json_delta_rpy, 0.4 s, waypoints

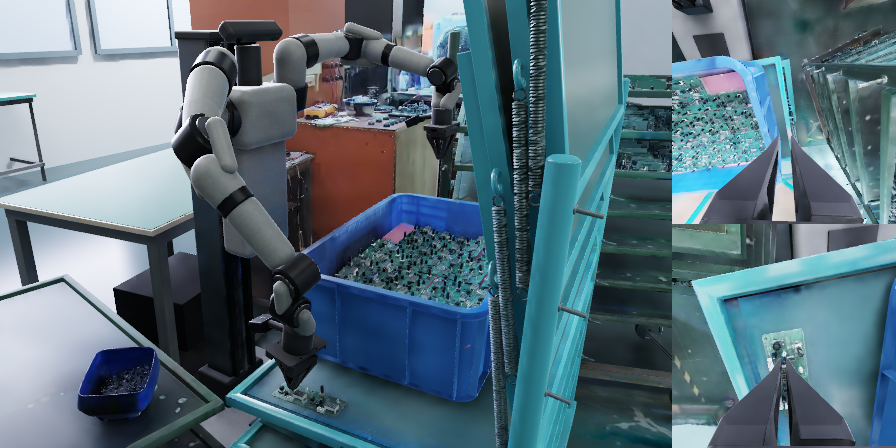R 348 -305 25, -16 2 -99, 8 100 0, 5. L 278 460 313, 1 4 -100, 6 100 4, 14. Camera 916 -975 666, -54 77 -34, 82 57 0

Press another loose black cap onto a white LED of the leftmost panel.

{"right": {"position": {"x": -2.2, "y": 1.8, "z": -0.7}, "rotation": {"roll": 0.1, "pitch": 0.6, "yaw": 0.1}, "grip": 0.00}, "left": {"position": {"x": -0.6, "y": 1.0, "z": -0.3}, "rotation": {"roll": -0.1, "pitch": 0.1, "yaw": -0.2}}}
